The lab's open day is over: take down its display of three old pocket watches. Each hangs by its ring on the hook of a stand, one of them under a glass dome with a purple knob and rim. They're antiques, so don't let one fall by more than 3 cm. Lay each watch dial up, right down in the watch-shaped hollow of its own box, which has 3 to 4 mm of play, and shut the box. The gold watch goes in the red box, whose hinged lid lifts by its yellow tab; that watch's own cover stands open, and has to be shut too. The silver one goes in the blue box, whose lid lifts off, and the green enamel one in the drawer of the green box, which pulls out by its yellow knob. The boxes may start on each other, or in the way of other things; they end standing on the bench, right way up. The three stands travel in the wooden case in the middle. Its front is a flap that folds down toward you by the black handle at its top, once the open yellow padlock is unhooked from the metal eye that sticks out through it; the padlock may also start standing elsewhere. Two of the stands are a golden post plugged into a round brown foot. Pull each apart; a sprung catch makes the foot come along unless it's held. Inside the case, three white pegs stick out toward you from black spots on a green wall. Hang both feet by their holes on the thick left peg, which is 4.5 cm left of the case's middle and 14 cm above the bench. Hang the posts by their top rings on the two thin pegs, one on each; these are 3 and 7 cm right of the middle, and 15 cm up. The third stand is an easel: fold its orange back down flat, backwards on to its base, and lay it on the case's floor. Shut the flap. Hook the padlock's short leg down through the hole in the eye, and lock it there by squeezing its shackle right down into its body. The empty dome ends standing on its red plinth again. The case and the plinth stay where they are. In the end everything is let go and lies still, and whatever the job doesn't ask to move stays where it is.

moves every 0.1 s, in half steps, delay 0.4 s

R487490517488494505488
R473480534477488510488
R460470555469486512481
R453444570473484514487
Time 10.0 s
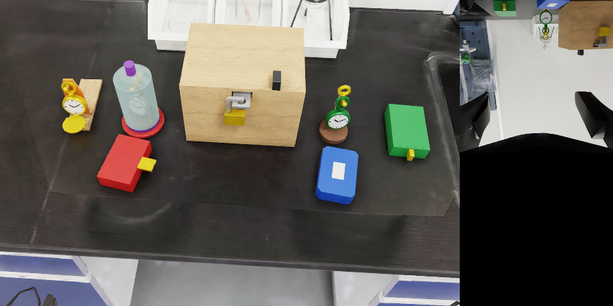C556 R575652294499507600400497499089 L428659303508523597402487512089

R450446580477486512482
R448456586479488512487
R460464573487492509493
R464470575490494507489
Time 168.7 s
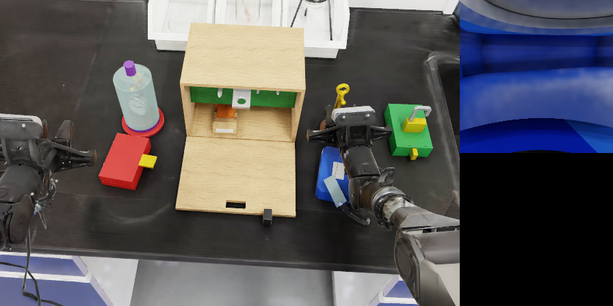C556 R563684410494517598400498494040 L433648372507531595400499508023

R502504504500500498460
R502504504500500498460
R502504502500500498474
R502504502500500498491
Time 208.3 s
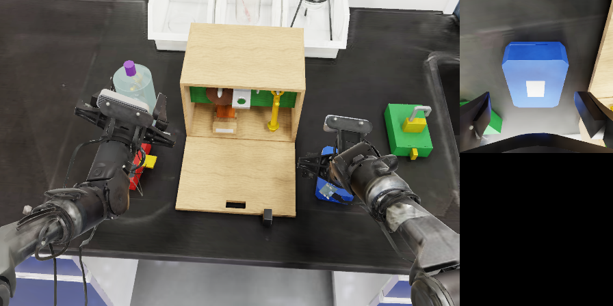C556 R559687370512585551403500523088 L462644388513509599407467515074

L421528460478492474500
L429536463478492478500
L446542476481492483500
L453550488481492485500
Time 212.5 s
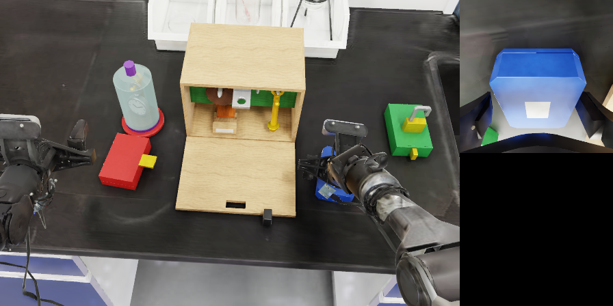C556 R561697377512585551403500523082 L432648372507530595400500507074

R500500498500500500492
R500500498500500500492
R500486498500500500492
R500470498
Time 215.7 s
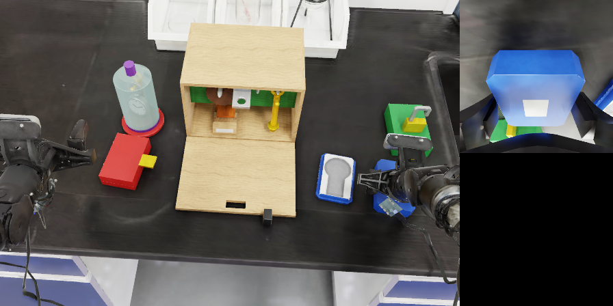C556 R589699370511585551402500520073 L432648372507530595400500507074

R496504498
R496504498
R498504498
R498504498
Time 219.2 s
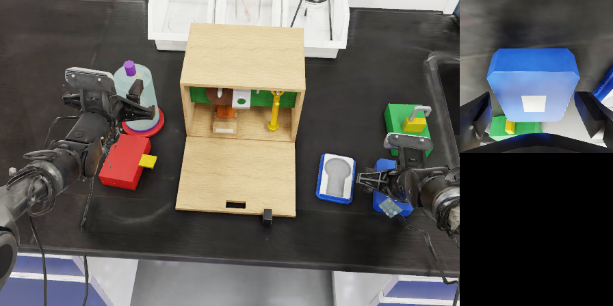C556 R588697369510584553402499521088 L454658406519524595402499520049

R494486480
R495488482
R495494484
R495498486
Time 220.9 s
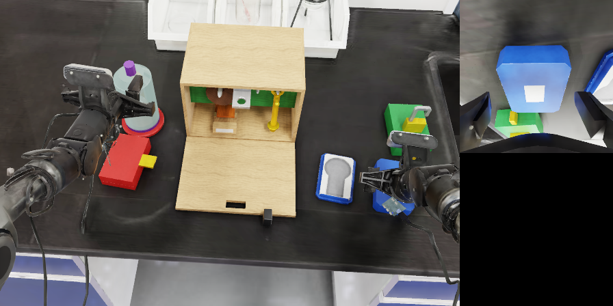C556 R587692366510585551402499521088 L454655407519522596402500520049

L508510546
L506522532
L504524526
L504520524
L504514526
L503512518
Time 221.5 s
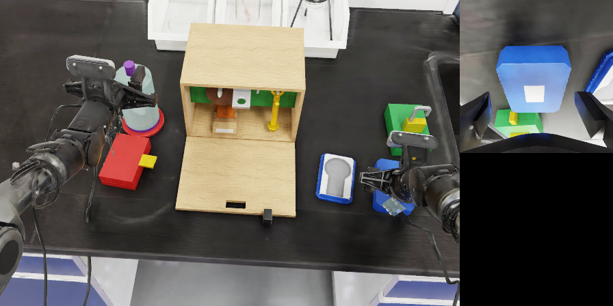C556 R587692366510585551402499521088 L455654412520520596402500520049

L501512508
L500510502
L500508502
L500508502
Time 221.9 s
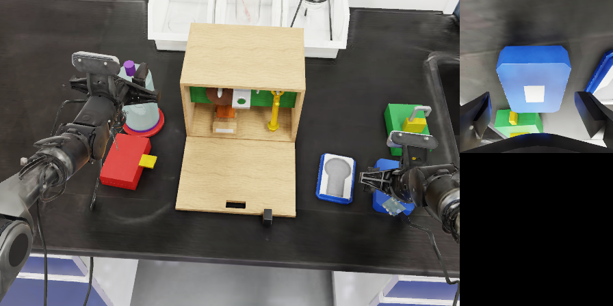C556 R587692366510585551402499521088 L456656416520521596402500520049

L500508502498500500460
L500506500498500500460
L500504500498500500466
L500502500500500500482
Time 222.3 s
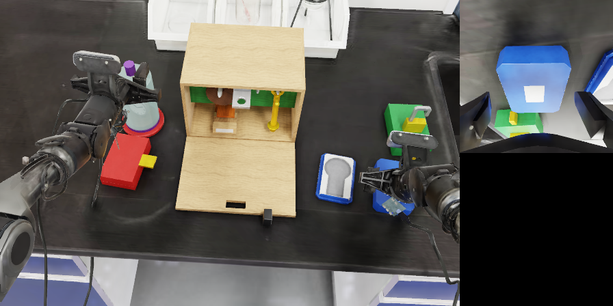C556 R587692366510585551402499521088 L456656416519521596402500520049

L500502500500500500482
L500502500500500500482
L500492500
L500482500502500500490
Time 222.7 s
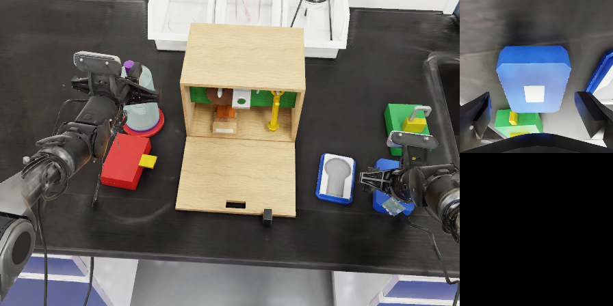C556 R587692366510585551402499521088 L456657416519522596402500520020

L500480500
L500478500
L500480498
L500480498
L500480498
L500480498
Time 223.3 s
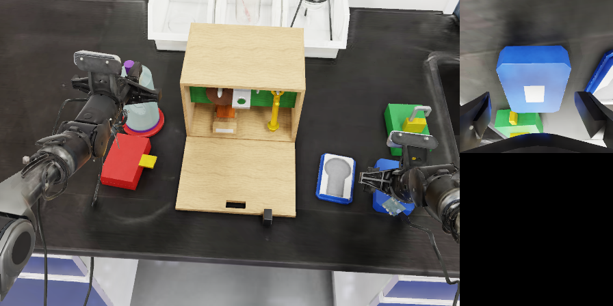C556 R587692366510585551402499521088 L456657416519523595402500520020

L500480498
L500480498
L500480498
L500482500
L500482500
L500484500
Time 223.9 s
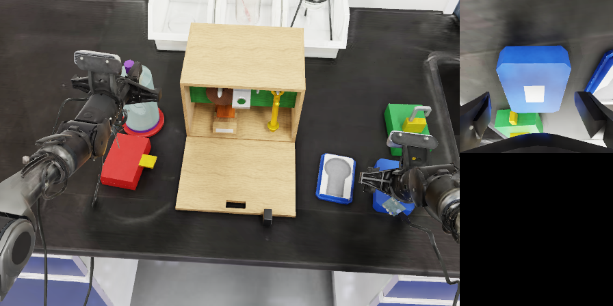C556 R587692366510585551402499521088 L456657416519523595402500520020

L500484500
L500486500
L500486500
L500488500
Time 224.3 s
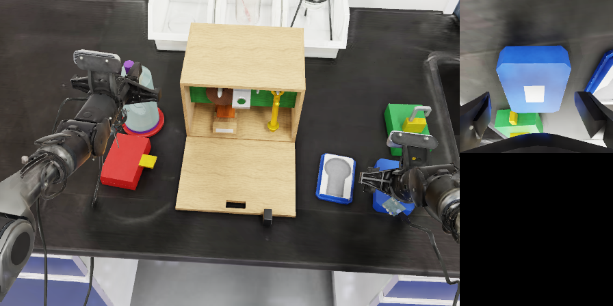C556 R587692366510585551402499521088 L456657416519524595402500520020

L500492502
L500494502
L500496502
hold
hold
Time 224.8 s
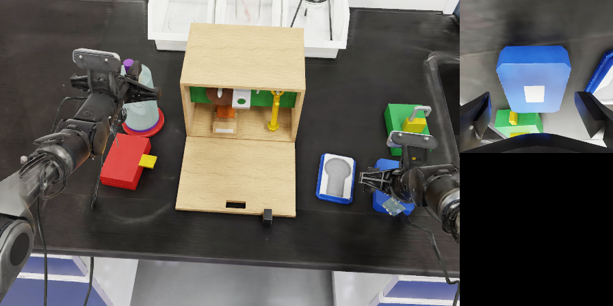C556 R587692366510585551402499521088 L456656416519523595402500520020

hold
hold
hold
L500486500
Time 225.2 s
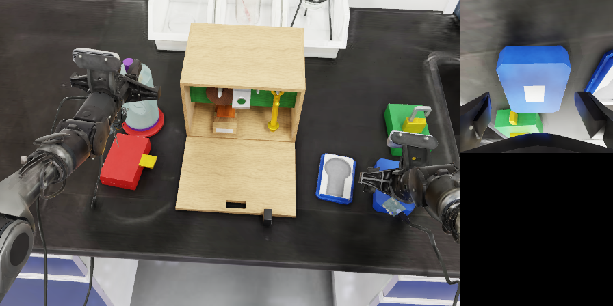C556 R587692366510585551402499521088 L456655416519522596402500520020

L500472500
L500456498
L500442496
L498428496
L494420496
L494416496
L494418496
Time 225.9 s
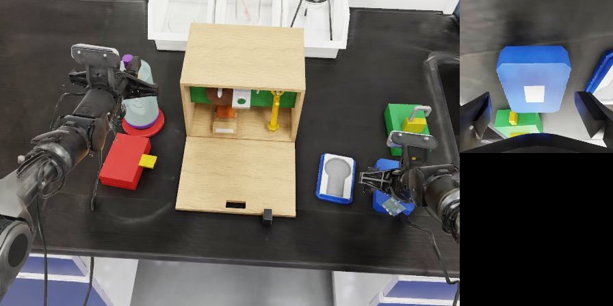C556 R587692366510585551402499521088 L456651416519522596402500520020

L496420494
L496420494
L496422494
L496422494
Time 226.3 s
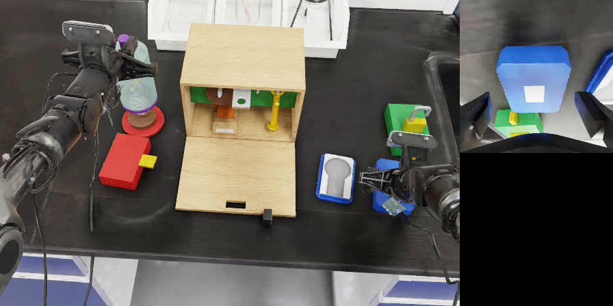C556 R587692366510585551402499521088 L457637416520521596402501520020

L496422494
L493422492
L464448505500492504490
L437478517502484506490
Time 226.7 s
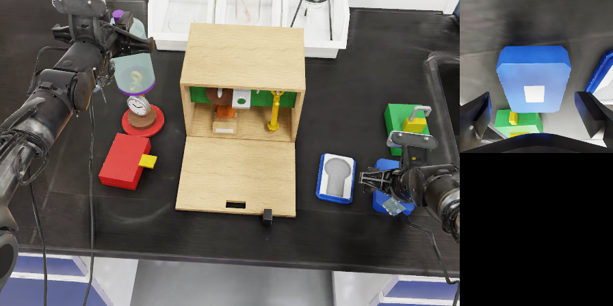C556 R587692366510585551402499521088 L457624417520521596402501520020

L437504521500484504490
L426528526500484506490
L420540526502484506490
L414542527506484506490
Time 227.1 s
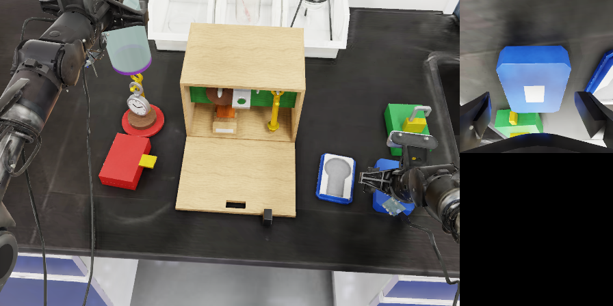C556 R587692366510585551402499521088 L456611416519518596402501519020

L431536521504486506490
L433544519505490508490
L431552519503494508490
L427558518505496508490
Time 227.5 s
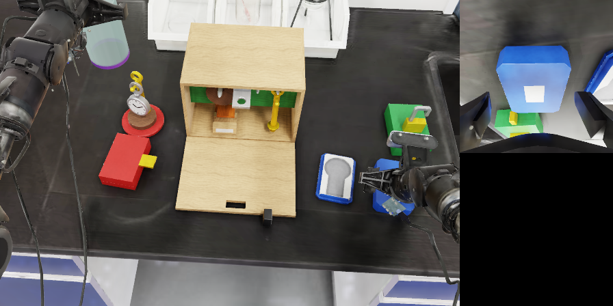C556 R587692366510585551402499521088 L443613420509515598400499509020

L429574514498500506490
L431586509494504504490
L438592505492508505490
L456570503492506503490
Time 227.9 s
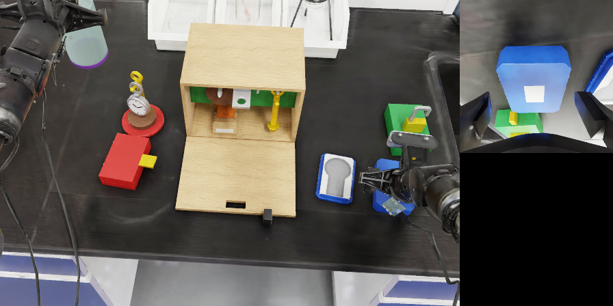C556 R587692366510585551402499521088 L432618423505510599400496506020

L466574497488508501490
L463582491484508497490
L463594487481512493490
L465582491484506495490
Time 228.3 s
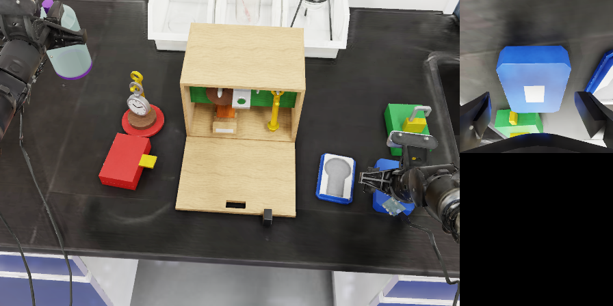C556 R587692366510585551402499521088 L423630423509511599401494510020

L463588491482502495490
L463588491482498495490
L467578490484496495490
L468572496486492495490
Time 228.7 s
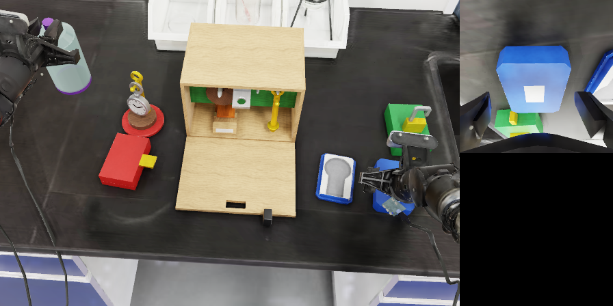C556 R587692366510585551402499521088 L421639421520514597402497521020

L466566501490488495490
L468550504492488497490
L468548504492486497490
L466546505492486495490
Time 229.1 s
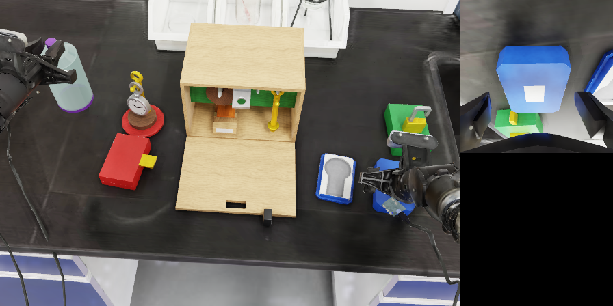C556 R587692366510585551402499521088 L421648419526519595404498526020

L466544503492486495490
L468540502492486495490
L470540502492486497490
L472540504494486496490
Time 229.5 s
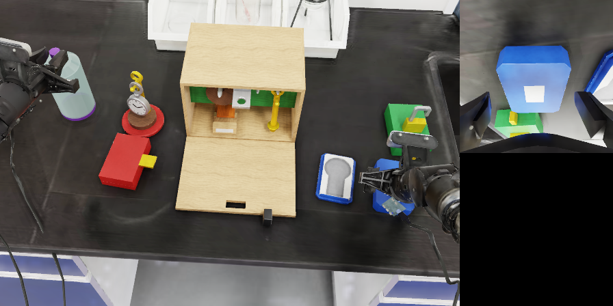C556 R587692366510585551402499521088 L421652419526519595404498527020

L474540504494488494490
L476542504492488495490
L476538502492488495490
L476532502492488497490
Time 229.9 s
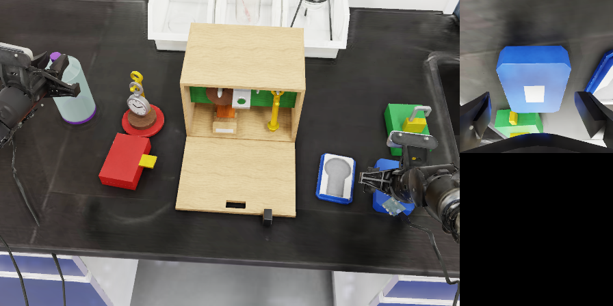C556 R587692366510585551402499521088 L420655419525519595404498526020

L476526500492490497490
L478522500494490494490
L478522502494490494490
L480524502492490495490
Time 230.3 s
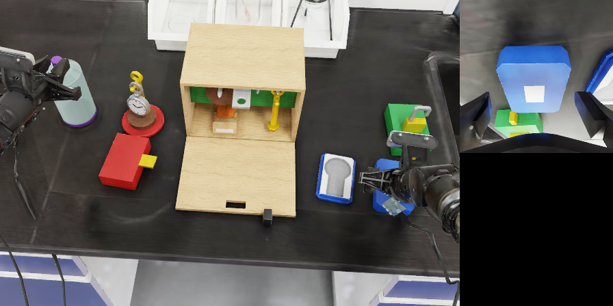C556 R587692366510585551402499521088 L420657419525519595403498526020

L480520502494490496490
L484516499494492498490
L490510501496496498490
L494504500
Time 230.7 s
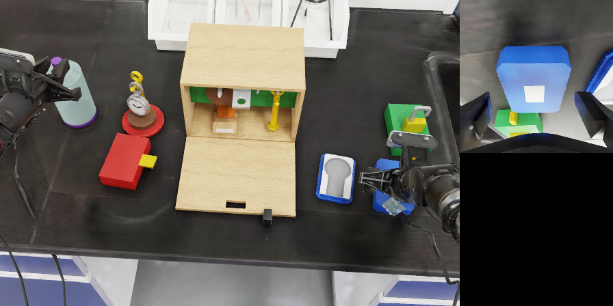C556 R587692366510585551402499521088 L419658419524520595403499525020

L496504500
L496504500
L496504500
L496504500
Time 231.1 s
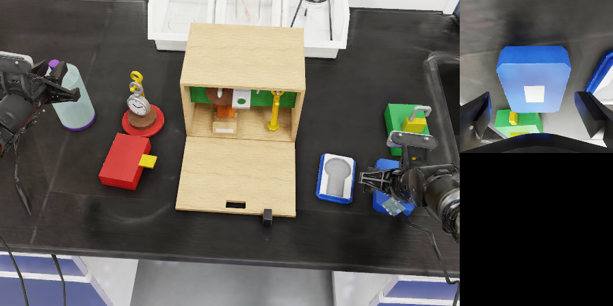C556 R587692366510585551402499521088 L418660419522521595402501522020

L498504500
hold
hold
hold
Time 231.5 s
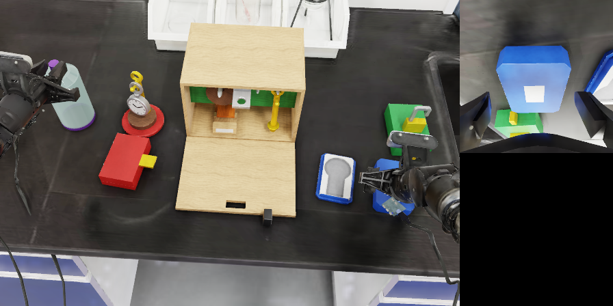C556 R587692366510585551402499521088 L418660419522521595402501522020

L498502500500498502517
L498502500500498502517
L500502500500500500514
hold
hold
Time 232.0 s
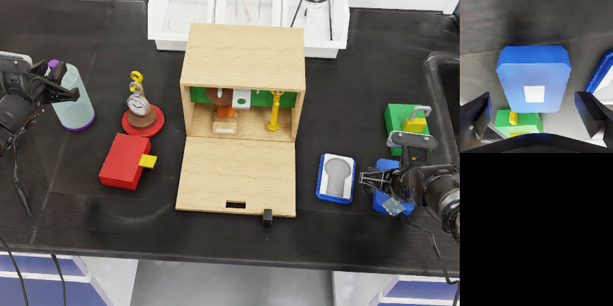C556 R587692366510585551402499521088 L417660419522521595402501522022

hold
L500496472498500502500
L496492444496500504500
L523498434493502515512
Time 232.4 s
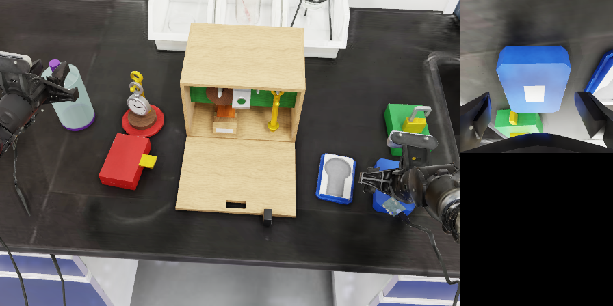C556 R587692366510585551402499521088 L417660419521521595402500521036

L550506440494504525512
L563516453492504529507
L575538462485502533510
L576554466479500538510
L572570472473498536513
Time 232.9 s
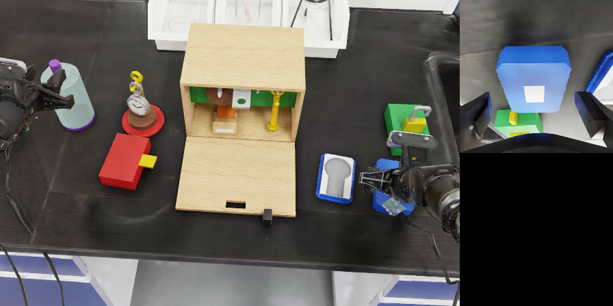C556 R587692366510585551402499521088 L418657410519524595402495521047

L570580477469500535508
L553570482472502524500
L556568494471506520500
L561564505473508518500
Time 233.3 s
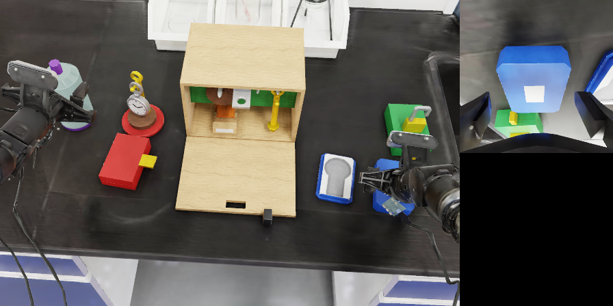C556 R587692366510585551402499521088 L429660405514535593405478523061

L561562511473510518500
L561562511475514516500
L555554510479514514500
L545546509485514511500
